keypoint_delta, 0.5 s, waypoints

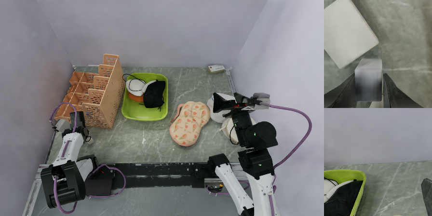R 264 527 384, -15 -20 97, 96 20 19, 90. L -413 914 348, -56 79 24, 33 -5 94, 22. Camera 957, 3 85 52, 100 -4 0

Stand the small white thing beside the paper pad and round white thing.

R500500500500500500500500500 L500501500491502475506499516
